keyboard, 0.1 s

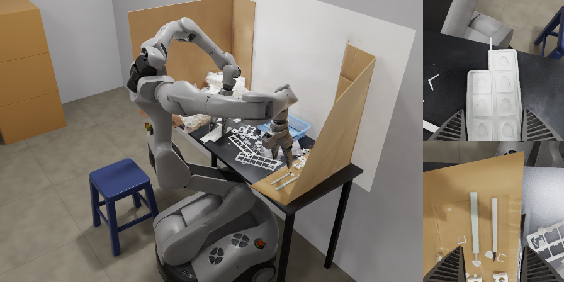R 318 1117 1471, 16 98 13, -62 0 78, 78. L 29 1215 1863, -22 93 -28, -79 0 62, 73. Base. Camera 1226, 0 56 83, 100 0 0

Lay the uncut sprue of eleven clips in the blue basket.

R> z2 L> d1 r2 w1 x41
